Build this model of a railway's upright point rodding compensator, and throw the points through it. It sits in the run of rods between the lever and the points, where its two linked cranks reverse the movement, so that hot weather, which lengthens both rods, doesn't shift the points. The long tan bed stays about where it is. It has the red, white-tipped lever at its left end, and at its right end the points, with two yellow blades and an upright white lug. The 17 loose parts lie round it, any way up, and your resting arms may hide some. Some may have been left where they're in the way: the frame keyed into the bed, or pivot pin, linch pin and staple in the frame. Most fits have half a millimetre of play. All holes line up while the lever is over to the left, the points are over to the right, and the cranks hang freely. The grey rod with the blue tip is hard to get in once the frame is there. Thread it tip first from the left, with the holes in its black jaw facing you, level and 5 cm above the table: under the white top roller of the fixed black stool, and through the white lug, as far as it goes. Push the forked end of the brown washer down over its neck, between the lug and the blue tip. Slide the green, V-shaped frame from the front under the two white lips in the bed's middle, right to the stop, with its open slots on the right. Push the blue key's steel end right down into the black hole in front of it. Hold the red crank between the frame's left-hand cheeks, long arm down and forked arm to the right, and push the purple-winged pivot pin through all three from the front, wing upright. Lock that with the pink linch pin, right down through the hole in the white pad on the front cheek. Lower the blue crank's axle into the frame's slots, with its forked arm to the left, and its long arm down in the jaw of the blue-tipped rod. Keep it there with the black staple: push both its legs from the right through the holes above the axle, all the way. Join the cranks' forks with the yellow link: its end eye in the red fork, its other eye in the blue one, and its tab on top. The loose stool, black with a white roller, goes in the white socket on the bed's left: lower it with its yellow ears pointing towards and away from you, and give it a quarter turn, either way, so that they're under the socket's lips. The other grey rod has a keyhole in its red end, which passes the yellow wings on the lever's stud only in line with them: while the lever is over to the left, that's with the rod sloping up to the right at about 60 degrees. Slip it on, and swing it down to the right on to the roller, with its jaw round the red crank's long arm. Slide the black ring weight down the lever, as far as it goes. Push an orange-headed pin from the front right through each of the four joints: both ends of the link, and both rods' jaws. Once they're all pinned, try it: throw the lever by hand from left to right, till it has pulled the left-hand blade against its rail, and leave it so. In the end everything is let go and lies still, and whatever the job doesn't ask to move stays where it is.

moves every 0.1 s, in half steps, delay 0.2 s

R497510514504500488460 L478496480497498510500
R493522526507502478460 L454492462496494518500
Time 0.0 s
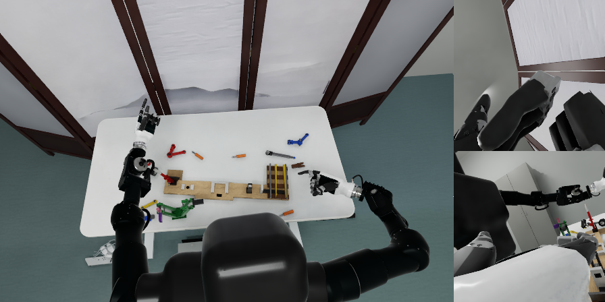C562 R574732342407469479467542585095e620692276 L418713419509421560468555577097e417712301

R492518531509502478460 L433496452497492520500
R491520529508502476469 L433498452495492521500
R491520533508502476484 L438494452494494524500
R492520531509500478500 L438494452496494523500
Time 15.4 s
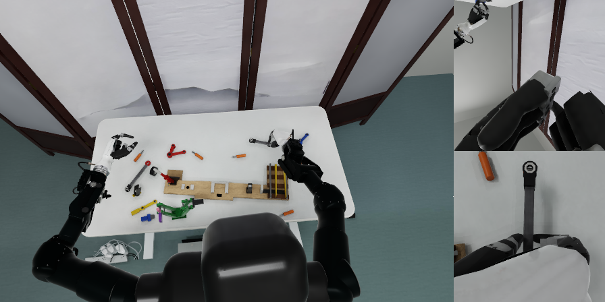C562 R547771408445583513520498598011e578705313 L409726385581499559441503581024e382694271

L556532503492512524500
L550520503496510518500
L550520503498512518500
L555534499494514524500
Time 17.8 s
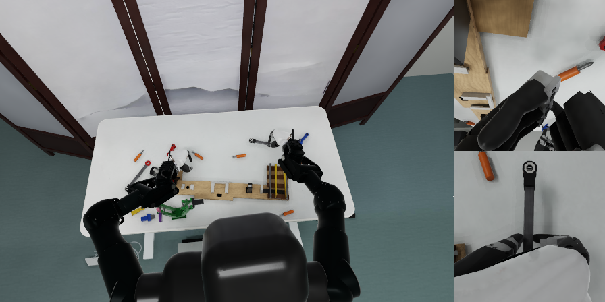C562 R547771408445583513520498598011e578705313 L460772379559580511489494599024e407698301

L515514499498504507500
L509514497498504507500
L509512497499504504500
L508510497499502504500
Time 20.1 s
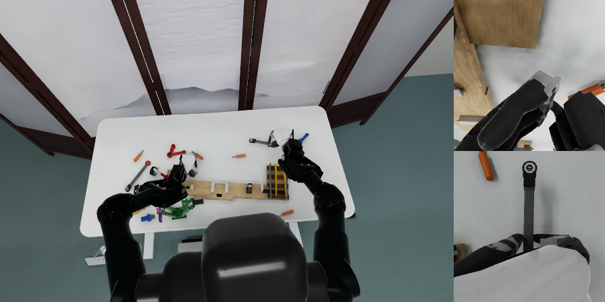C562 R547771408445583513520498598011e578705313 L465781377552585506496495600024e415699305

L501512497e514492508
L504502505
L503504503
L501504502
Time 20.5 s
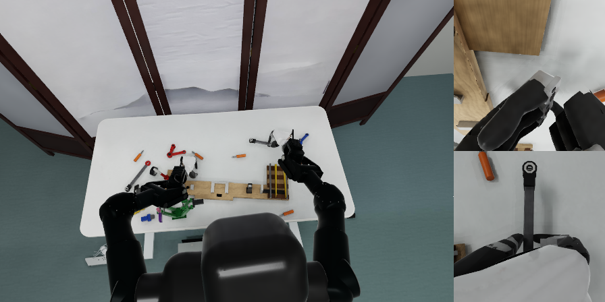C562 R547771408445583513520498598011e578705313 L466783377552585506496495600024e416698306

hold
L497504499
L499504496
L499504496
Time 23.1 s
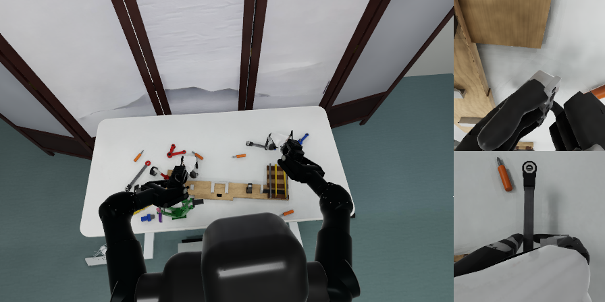C562 R543769401440580506520508598011e583703312 L466781376552585506496496600023e415696306

R474480452481500511494 L517448470509518497505e475450494
R477478455483500511494 L514446474511518496500e478448493
R473476448479500512494 L524436472513522495500
R474478452481500511494 L519442472511520496500
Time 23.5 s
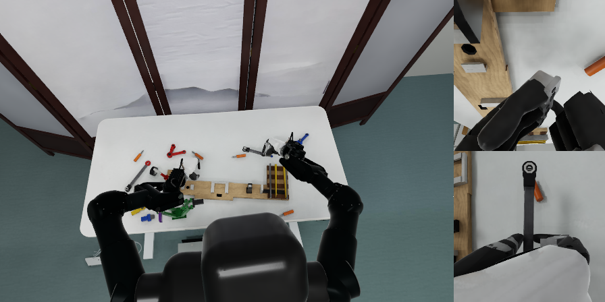C562 R538766391433574495520524595011e588700311 L470772370554584504507490599027e411689305

R475478454481500511494 L517444470511520494500
R473478448480500514494e515470501 L520442467511520494500
R475480454483500511494e514464503 L519446470511518496500
R477470461484502510494 L519446470511520496500
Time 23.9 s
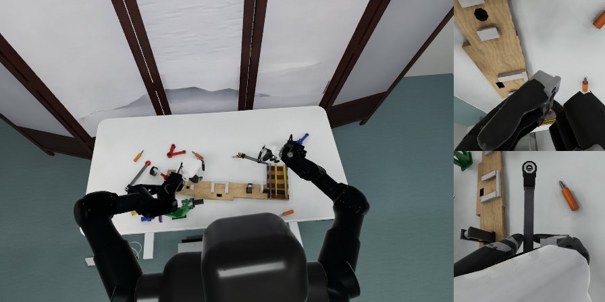C562 R532763379425564482516544588011e592698310 L476760361558581501524482595027e405681302

R472472453481502513494 L522442466511522494500
R474478452481500513494 L519446472511518494500e486464484
R476482451481500511494e507470502 L519446472511518496500e487466483
R473480448479502512494e506464504 L524440468513522495500
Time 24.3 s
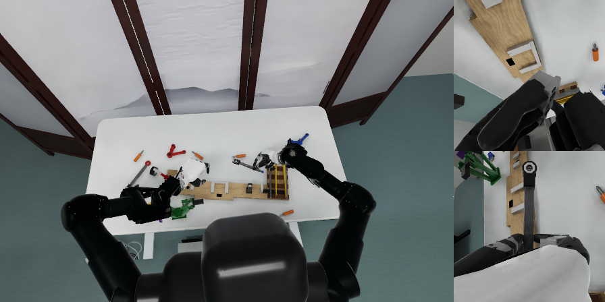C562 R527758371420555476513555582011e594693310 L480751355561579498535475590027e401677299

R474470463485502512494 L521444469511520494500
R473476456483500511494 L519444470511518494500
R472478446479500512494e503472501 L522440468513520495500
R473478455483500511494 L521446471511520496500
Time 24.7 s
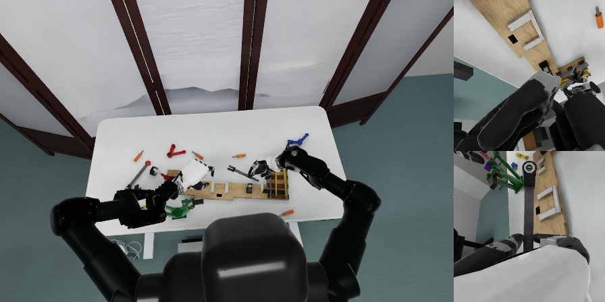C562 R521755360416543469508568572011e595689310 L484741347563577494547468582027e398671295

R473474456483502513494 L510468486506510498500
R474478452480502514494 L500488500
R478484457483500511494 L501494502
R487492475491500505494e496474506 L501496502
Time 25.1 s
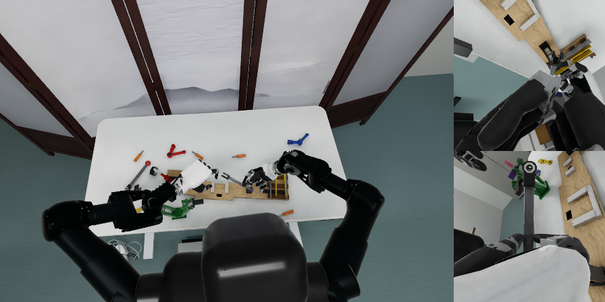C562 R514751348411528463501581559011e596685310 L487733342564576492554462575027e396668292

R488492479493500505494e494470507 L501496502
R484480485494500507494 L501496502
R487486481493500505494 L501496502
R491494482492500503494
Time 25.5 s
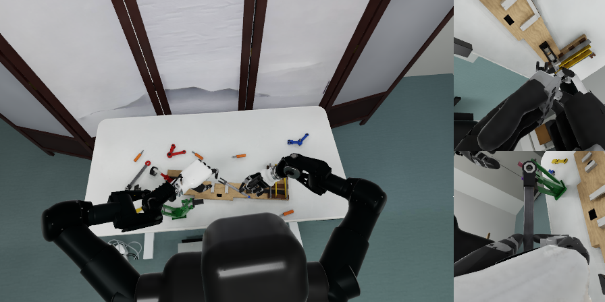C562 R511749343410520462497585553011e596682310 L488733342564576492554462575027e396668292

R493494486495500504494e491474505
R494496489495500504494e488468507
R490486495
R489490493499500503494
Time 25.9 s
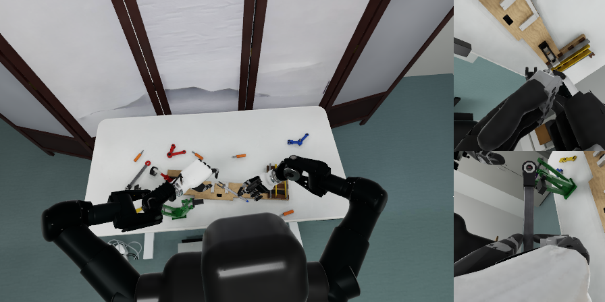C562 R510750339409516461495587548011e595680310 L488733342564576492554462575027e396668292

R492496490494500502494
R495498493e488476507
R498500494e488476507
R494490502
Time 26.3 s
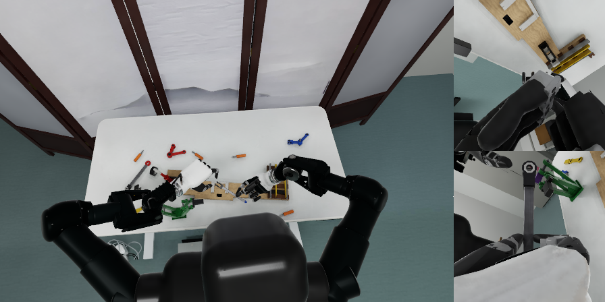C562 R509749338409514461494589546011e594678311 L488733342564576492554462575027e396668292

R496494501
hold
hold
hold
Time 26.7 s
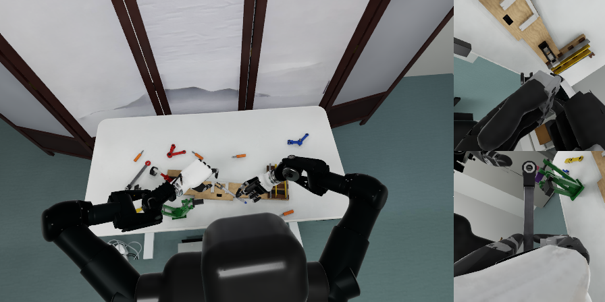C562 R509748337409514461494588546011e593675311 L488733342564576492554462575027e396669292

hold
L508512497501500497500
L515526494
L517538489497500497500
L517534489
L512526491
L512520493
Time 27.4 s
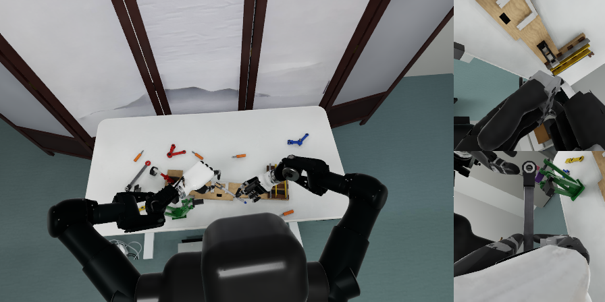C562 R509748337409514461494588546011e593675311 L490736342566575493553460575027e398671294

L511518496e500528506
L511518496e499530504
L507520495
L509518495
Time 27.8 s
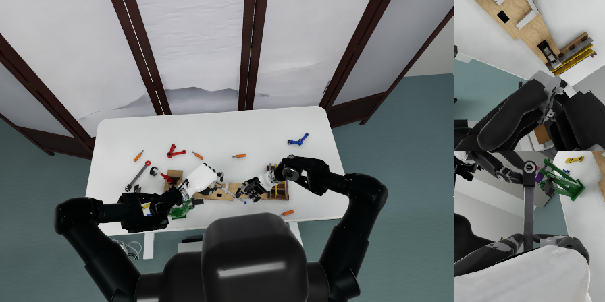C562 R509748337409514461494588546011e593675311 L492739341566575493553460575027e399675296

L511514496
L509512497
L505508496
L503506497e497512499
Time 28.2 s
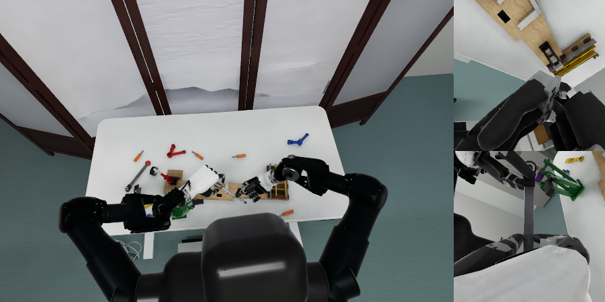C562 R509748337409514461494588546011e593675311 L494742341566575493553461575027e400677298

L501504497
L499506498
hold
L500502500502500499470
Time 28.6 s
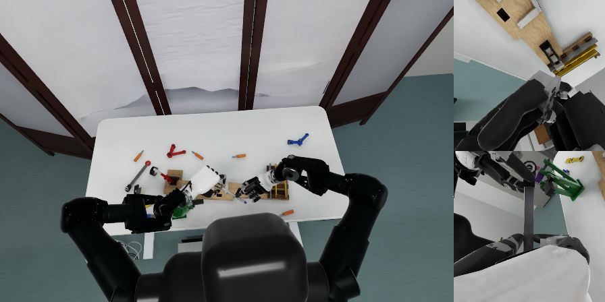C562 R509748337409514461494588546011e593675311 L495742340566575492553461575027e400679298

L500502500502500499470
L499502498500500500490
L499502498500500500490
L499502498500500500490
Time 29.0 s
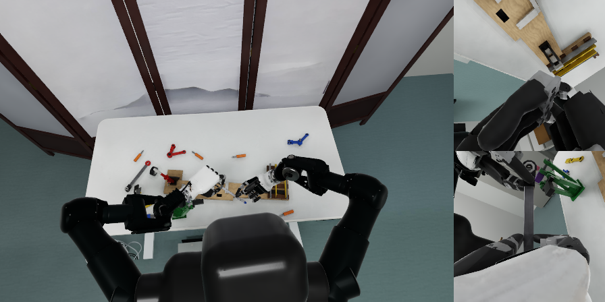C562 R509748337409514461494588546011e593675311 L494742340566574493553460575015e400679298

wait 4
R497500499500500500521
R497498499500500500521
R497498499500500500510
R498498501500500500505e492488503 L501496502
Re494488502 L501496502
L501496502
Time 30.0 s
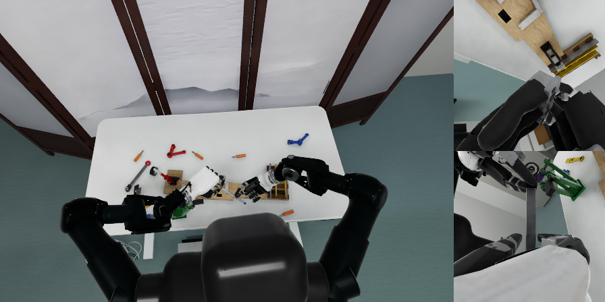C562 R508748337409514461494589546019e593675311 L494743340566575493553461575015e400679298

hold
R502504499
hold
R509502501
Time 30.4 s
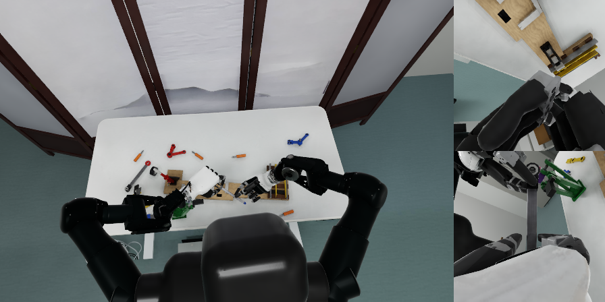C562 R508747337409514460493588546019e592674312 L494743340566575493553460575015e400679298

R514500503
R519498506
R521500505e499478498
R528500507e499476496
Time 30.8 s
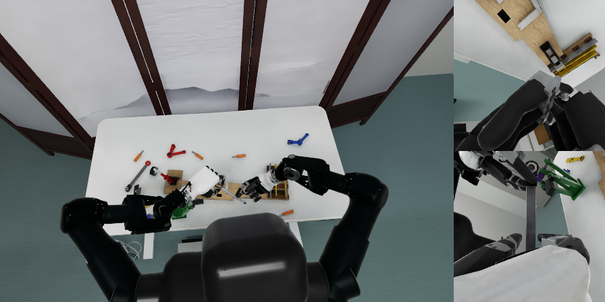C562 R510747338409514460493588546019e592673311 L494743340566575493553460575015e400679298

R524490513
R525496510
R517500505
R514500503e497484499
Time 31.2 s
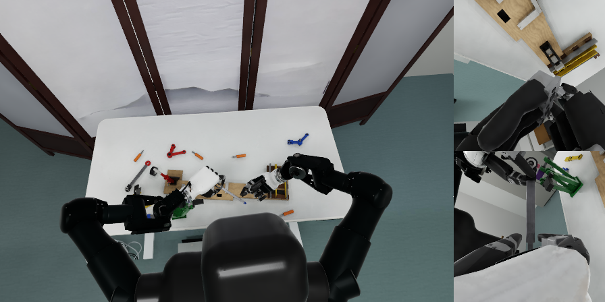C562 R515747339409514460493589546019e593670311 L494743340566575493553460575016e400679298

R514500503e494482500
R508494505
R510496505
R514498503
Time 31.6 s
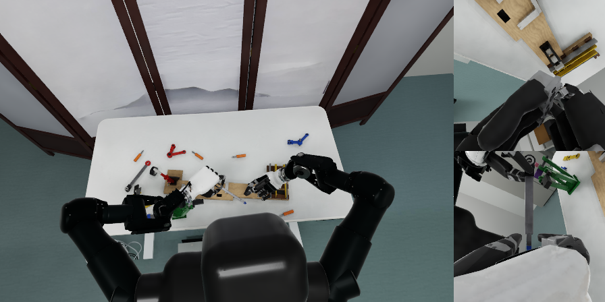C562 R518748339409514461494589546019e593669310 L494743340566575493553460575016e400679298

R514500503
R511500502
R507500502e494488500
Re492488503
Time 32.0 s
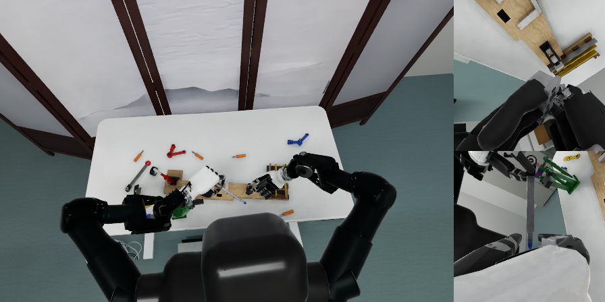C562 R520747340409514460493588546019e594668310 L494743340566575493553460575016e400679298

R496494501
R497498499
R497498499
hold
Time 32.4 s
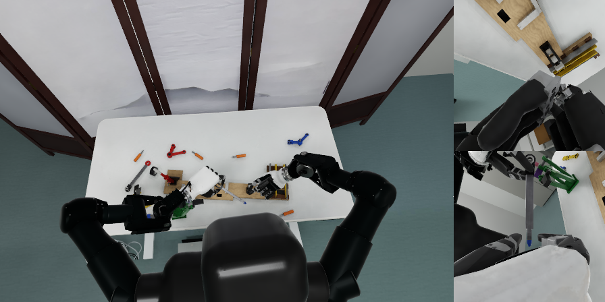C562 R521747340409514461494588546019e594666309 L494743340566575493553460575016e400680298

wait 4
R530498502509494495500 L500514506492492496490
R561498503516488492500 L498528511485482493490
R563492509517490494500 L497536510483482495490
R563492509517490494500 L497540510483484495490
R569492509518488491500 L494542513483482494490
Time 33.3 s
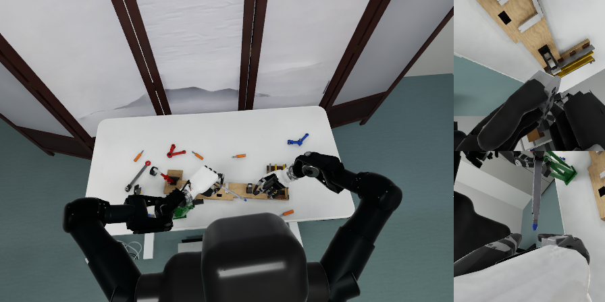C562 R529747340413522456494584553020e597665307 L494746343569572494544465583016e400682298

R565492510518488491500 L491542512483482494490e502540499
R565492508519488493500 L491542512483482494490e501544497
R571492508518488491500 L490552512481480494490
R567492508516490492500 L491548512483482495490
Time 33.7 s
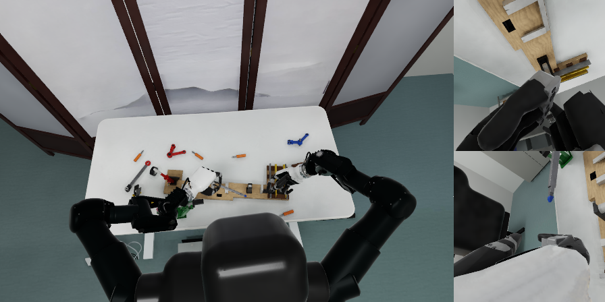C562 R540745341419532451493578562020e601663302 L492752346573568495533471590016e401687299

R565492510519490493500 L494546513483484494490
R569494509519488493500 L495548515482482492490
R565492508517490494500 L496546512485482493490
R565492508516490492500 L502548510483484495490
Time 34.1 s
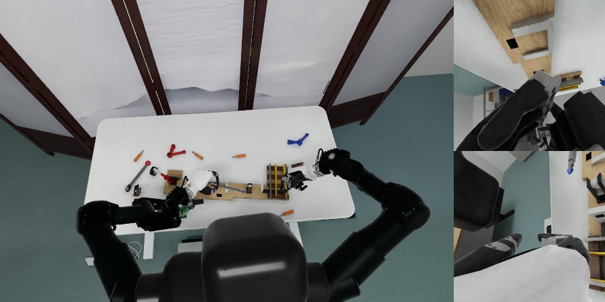C562 R554744342427544448491570571020e607661296 L490761350577564498519481596016e403694299

R570492506518488491500 L505550513483482494490
R565492508519490493500 L506546511483484494490e519542499
R565492508519490493500 L505530502490492497490
R566494506518488491500 L502516495
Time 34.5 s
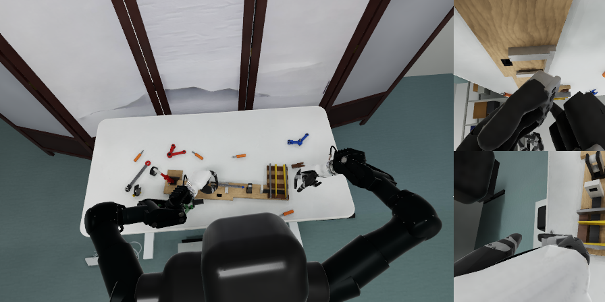C562 R567743343435555447488561578020e611661290 L490769354580560501505491600016e406700300

R562494505515490494500 L502506495
R537496503509496497500 L501504496
R533498503508498497500 L502504495
R533498503509494497500 L501504496
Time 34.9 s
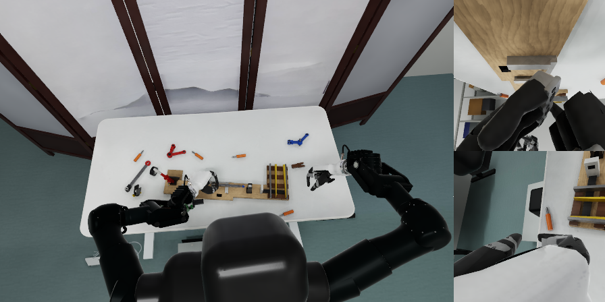C562 R578741344443564449483552584020e614661285 L490771355581559502502494600016e407703300

R532496505509496497500 L501504497
R525498504508496497500 L501504497
R522498503506498498500
R518498502504498499500
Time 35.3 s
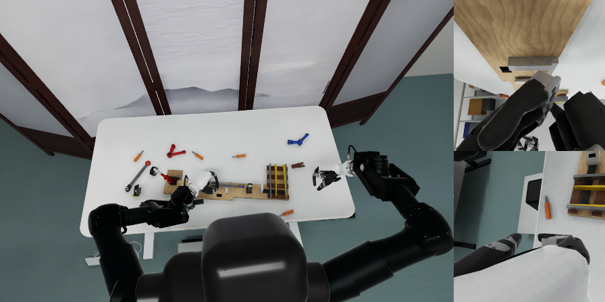C562 R584741344447568450481548586020e615662282 L490772354580559501502494600016e407703300

R518500502503498497500
R518500502
R515500501504498499500
R515500501
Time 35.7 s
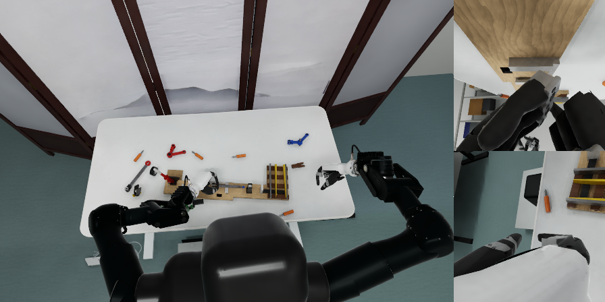C562 R587740344449571451480546587020e616662281 L490772354580559501503494600016e407703300

R511500500
R506502500
R504502499
R504502499
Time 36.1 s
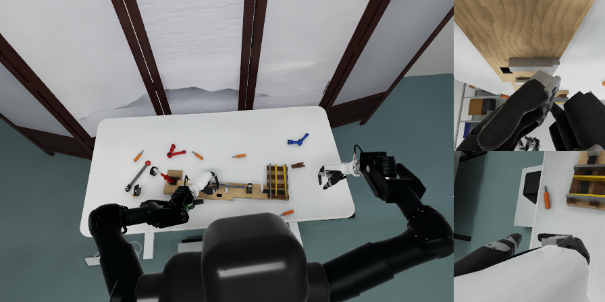C562 R589740344450571451479544587020e616662281 L490772354580559501503494600016e407703300

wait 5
L506498500501500502490
L512496498501500504490
L512492498
L508492499
L503496501
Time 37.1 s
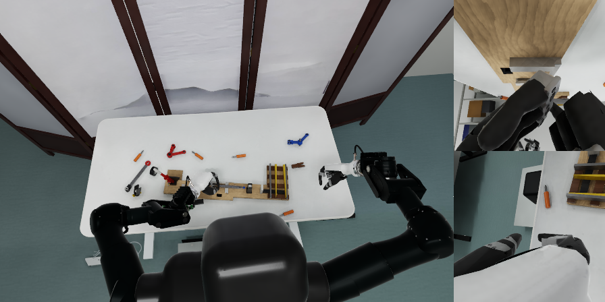C562 R589740344450571451479545587020e616662281 L491772354579561501503494600016e408703300

L503496501
hold
L506498500
L511498500
L513498500
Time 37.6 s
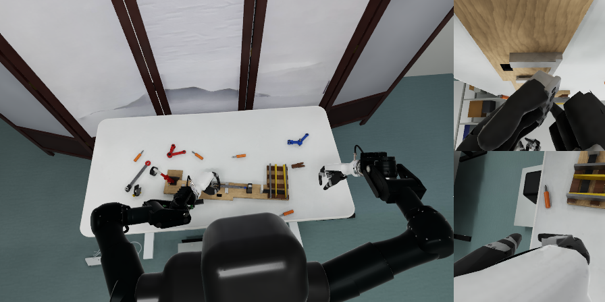C562 R589740344450571451479545587020e616662281 L492771354579561502503494600016e408703301

L511498502
L508500504
L503498503
hold
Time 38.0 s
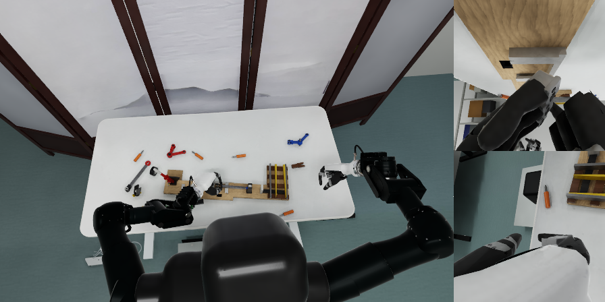C562 R589740344450571451479545587020e616662281 L494771353579561501503494600016e410703301

hold
L507498502
L515498501
L519498499
L517498500
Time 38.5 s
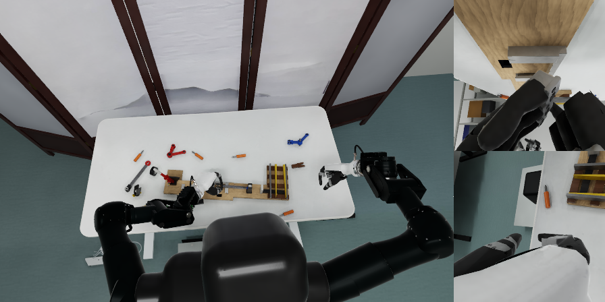C562 R589740344450571451479545587020e616662281 L495772353579561501503494600016e411703302

L513498502
L515498501
L515498501
L513498502
